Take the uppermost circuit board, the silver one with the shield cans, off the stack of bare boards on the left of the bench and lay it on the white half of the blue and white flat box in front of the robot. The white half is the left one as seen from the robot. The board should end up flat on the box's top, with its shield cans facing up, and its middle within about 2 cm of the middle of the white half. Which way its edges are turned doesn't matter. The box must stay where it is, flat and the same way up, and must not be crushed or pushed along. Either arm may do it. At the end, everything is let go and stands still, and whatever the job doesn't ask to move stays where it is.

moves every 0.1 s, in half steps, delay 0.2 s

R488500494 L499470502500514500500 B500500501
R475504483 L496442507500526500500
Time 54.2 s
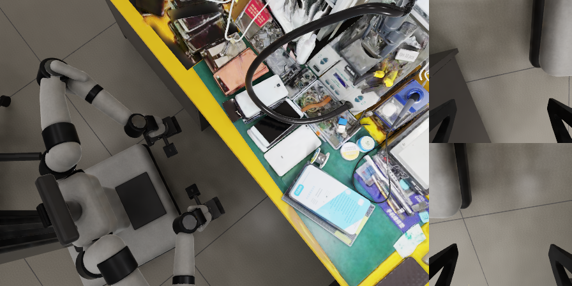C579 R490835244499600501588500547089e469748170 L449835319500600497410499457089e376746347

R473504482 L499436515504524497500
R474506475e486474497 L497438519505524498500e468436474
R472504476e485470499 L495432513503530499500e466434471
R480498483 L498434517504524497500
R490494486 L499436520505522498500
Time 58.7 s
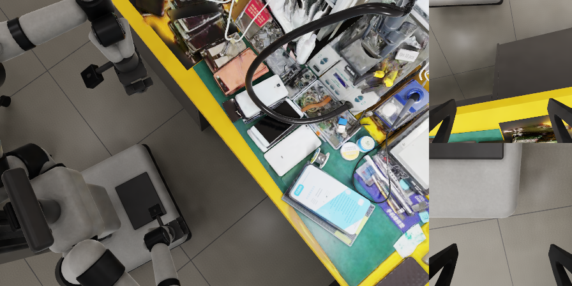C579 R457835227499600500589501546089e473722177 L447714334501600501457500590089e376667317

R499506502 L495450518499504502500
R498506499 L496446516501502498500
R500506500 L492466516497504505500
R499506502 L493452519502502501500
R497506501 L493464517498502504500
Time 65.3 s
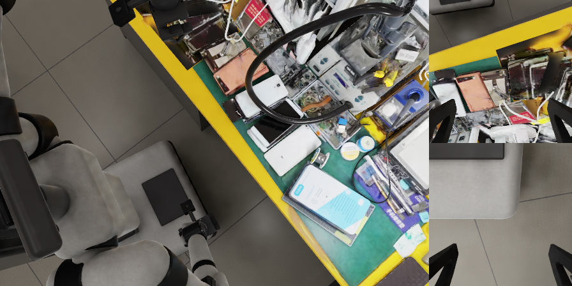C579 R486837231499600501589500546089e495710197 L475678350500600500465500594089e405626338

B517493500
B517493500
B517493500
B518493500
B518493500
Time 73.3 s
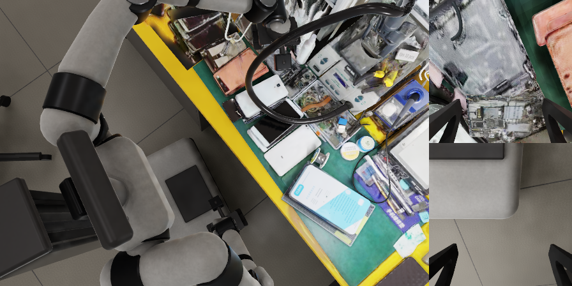C579 R510837234499600501589500546089e519710201 L540735364499600505401500487079e460644344

L499504502502500501495
L498504504502500501495
L499504502502502501492
L499504502500502500492
L499504502500502500492
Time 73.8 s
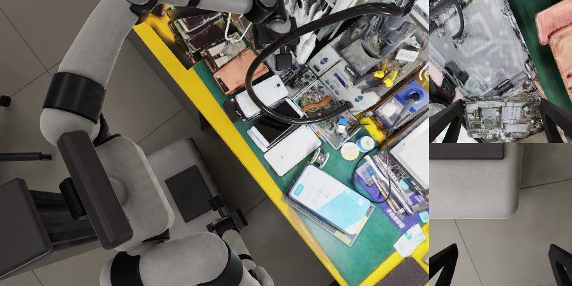C579 R510837234499600501589500546089e519710201 L540735365499600506401500487072e460644344

L497504501500500500492
L497504501500500500495
L497502501500500500495
L496490498500500500506
L495478497
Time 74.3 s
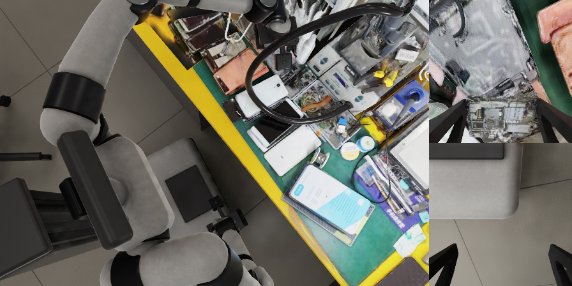C579 R510837234499600501589500546089e519710201 L540735365500600506401500487067e460644344

L489446487
L484414483
L493424496
L502456505
L499488502
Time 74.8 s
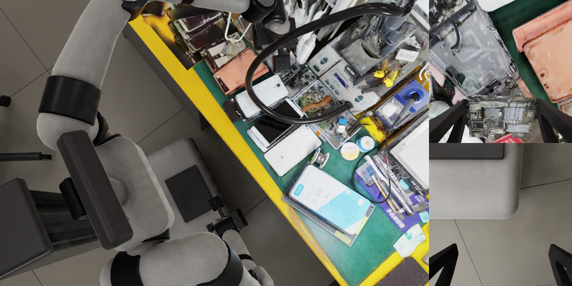C579 R510837234499600501589500546089e519710201 L538725362500600507401501489067e457640344

L500490500
L502488501
L502490501
L502490501
L503492499
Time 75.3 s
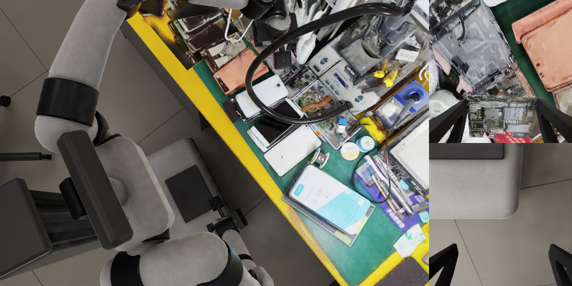C579 R510837234499600501589500546089e519710201 L538725362499600506401500488067e456638343

L502494501
L503496499
L503496499
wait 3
L500452509500502500500
L498406517
L477402522502504496500
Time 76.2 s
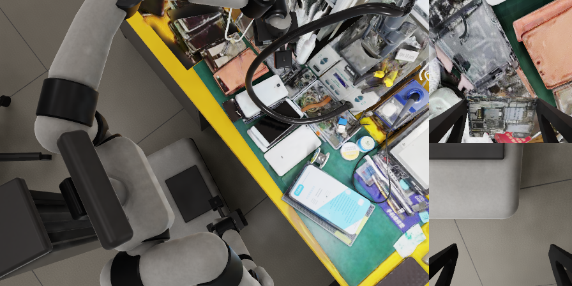C579 R510837234499600501589500546089e519710201 L537723362498600506401498489067e454637343

L450434519
L440478507
L436496502500502504500
L431494498
L427492498500504500500
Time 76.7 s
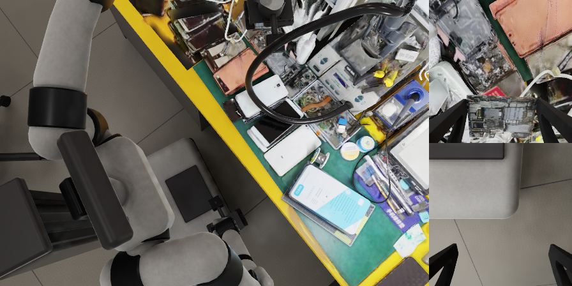C579 R510837234499600501589500546089e519710201 L529708364499600507400500491067e443630342

L424494503
L423498500501504498500
L423498500
L446496504
L446496504501502498500
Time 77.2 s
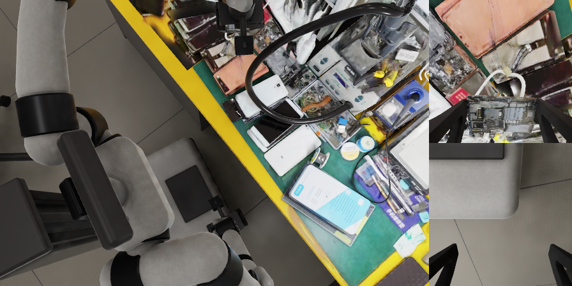C579 R510837234499600501589500546089e519710201 L510708363499600506400499494067e428627339

L435500500
L420502497500504500500
L444498504
L446496499
L433500494502504501500
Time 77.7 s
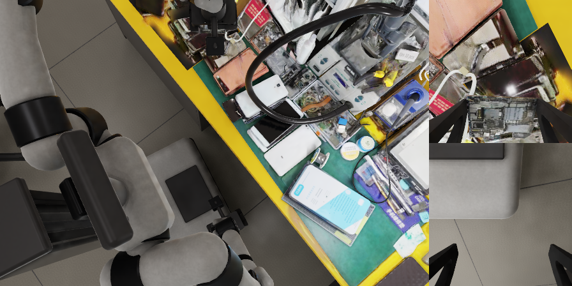C579 R510837234499600501589500546089e519710201 L495707363500600506400500495067e413627335

L422502489
L431500482502504501500
L445500462501506498500
L474504441500508500500
L494504434500506500500
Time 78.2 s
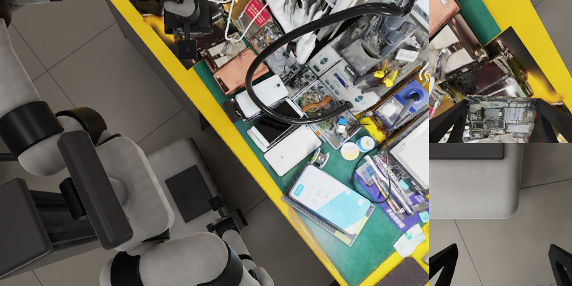C579 R510837234499600501589500546089e519710201 L481708358500600506400500499067e400629330

L504504450
L514504451502506501500
L524506449
L533508429499508502500
L524506449500506500500
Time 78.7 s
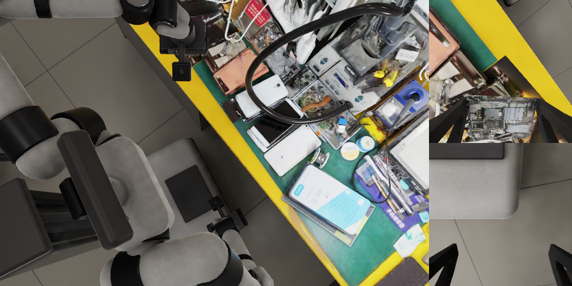C579 R510837234499600501589500546089e519710201 L482708344500600507400500502067e396631327

L525504452500504500500
L530504443500504500500
L538504427500508500500e545484521
L527504449500506500500e534488518
L523508451499506502500
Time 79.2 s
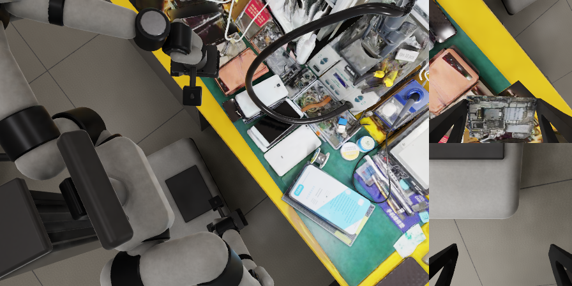C579 R510837234499600501589500546089e519710201 L489709330500600507400500506067e404627330

L527510444
L535508426498508499500
L524504445498508499500
L524504449
L531504442500504500500e569474498
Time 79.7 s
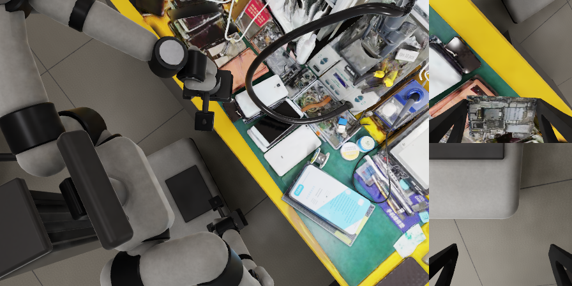C579 R510837234499600501589500546089e519710201 L496711317500600507401500510067e416624333

L536506426500510500500e584472495
L524504450502508501500
L530504457
L539506448500504500500
L543508435500508500500
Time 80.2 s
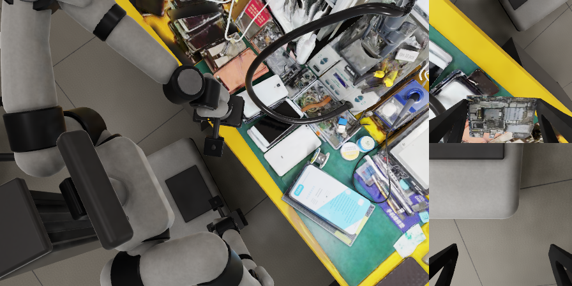C579 R510837234499600501589500546089e519710201 L502711304500600507401499512067e431620333

L527508453
L532508460e559490482
L546506456500502500500e572494479
L557504447502506496500
L536504458501506498500
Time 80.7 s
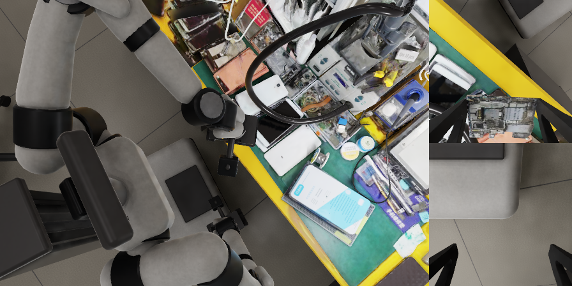C579 R510837234499600501589500546089e519710201 L512713293500600507401499514067e446620331

L536510467499504502500
L551508463
L563508457500504500500
L534510461
L538508466
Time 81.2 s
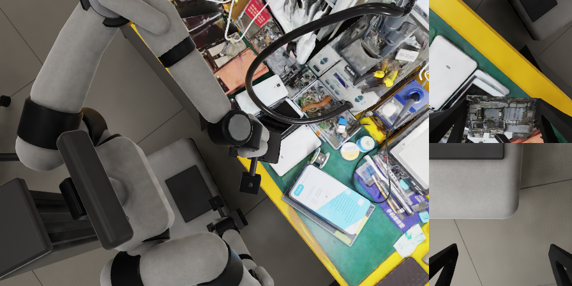C579 R510837234499600501589500546089e519710201 L525714282502600506402500518067e462622327

L550508465500502500500
L566508460
L541510465502506501500
L544508467
L554508463500504500500
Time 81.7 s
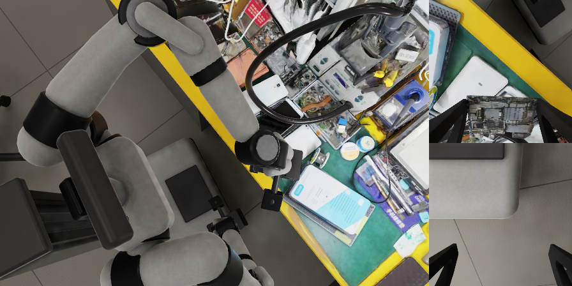C579 R510837234499600501589500546089e519710201 L536716274501600506402500520067e475626321

L567508458499504497500
L539508464500506500500
L539510464500506500500
L554508461500506500500
L563510457
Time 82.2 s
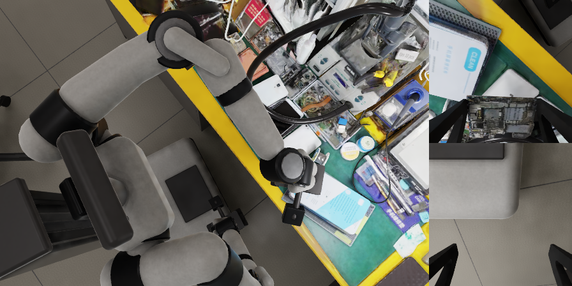C579 R510837234499600501589500546089e519710201 L548718267501600507402500521067e485632313

L553518455500506500500e543540461
L546522461500506500500e536540465
L537522468
L526516475
L516518483
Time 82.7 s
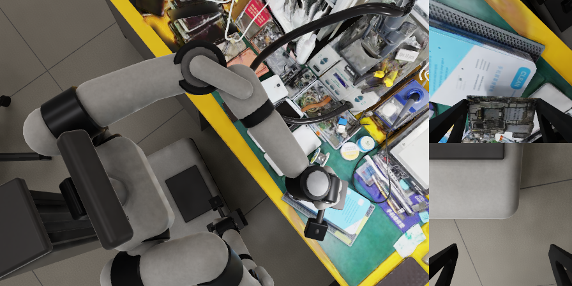C579 R510837234499600501589500546089e519710201 L562721259502600507403500523067e493639305

L508522489
L506524497
L505522498
L504518500
L504514500
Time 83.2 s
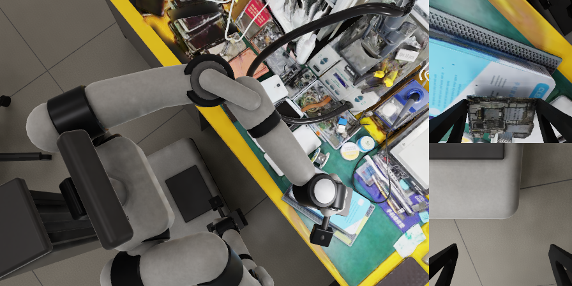C579 R510837234499600501589500546089e519710201 L564726256501600506403499523067e495643302

L504514500
L506514501
L506514501
L504512500
L502510501
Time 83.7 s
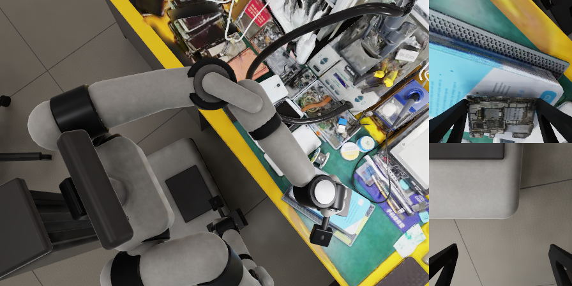C579 R510837234499600501589500546089e519710201 L565728256501600506403499523067e496645301

L502506501
L503504504
L503502504
L503502504
hold
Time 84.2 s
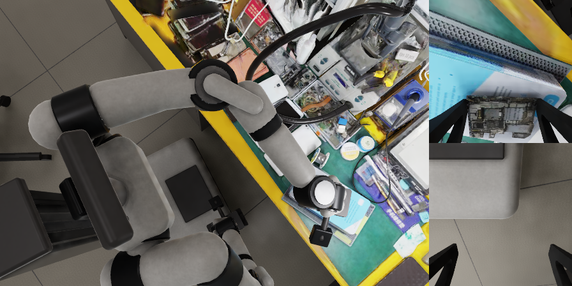C579 R510837234499600501589500546089e519710201 L565729256501600506403500524067e496645301

hold
hold
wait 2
L500498500500502500516
L500498500500502500516
L500498500500500500511
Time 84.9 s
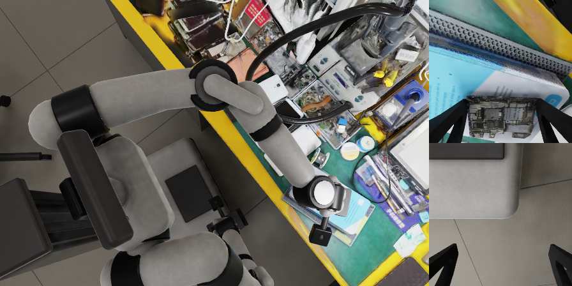C579 R510837234499600501589500546089e519710201 L565729256502600506403500525071e496645301

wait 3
L500480500
L500462500
L492426498
L483400493
L472390497
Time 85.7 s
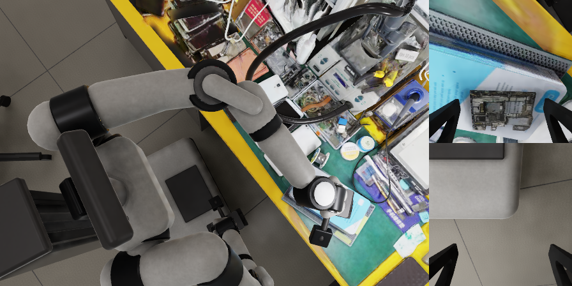C579 R510837234499600501589500546089e519710201 L564724255502600507403500526082e495642301

L462394498
L473434499
L490470502
L495496504
L496496503
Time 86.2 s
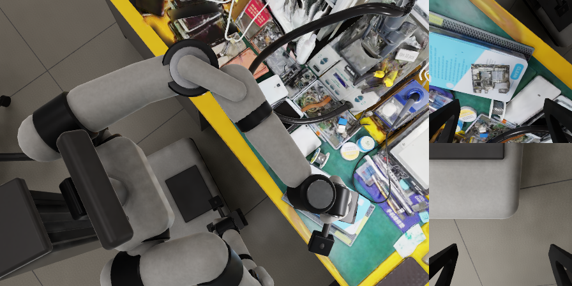C579 R510837234499600501589500546089e519710201 L559706254503600507404501527082e489631303

L495496502
L495496502
L497496501
hold
hold
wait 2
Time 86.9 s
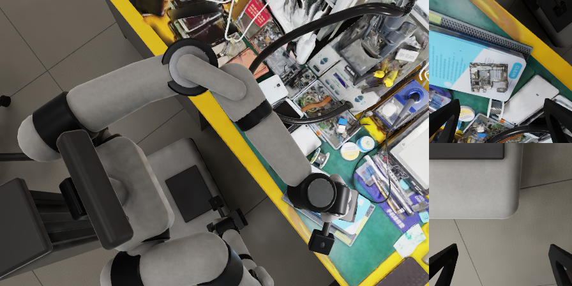C579 R510837234499600501589500546089e519710201 L559706254502600506403500525082e489631303

hold
hold
hold
hold
hold
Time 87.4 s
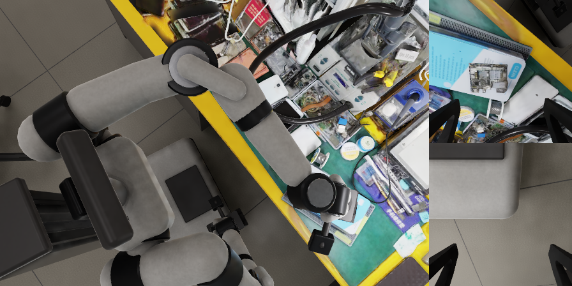C579 R510837234499600501589500546089e519710201 L558706254502600506403500526082e489631303

hold
hold
hold
hold
hold
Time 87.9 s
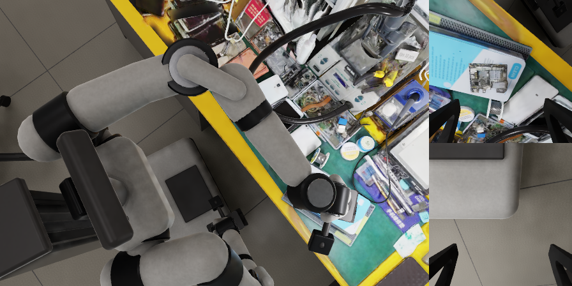C579 R510837234499600501589500546089e519710201 L558706254502600506403500526082e489631303

done
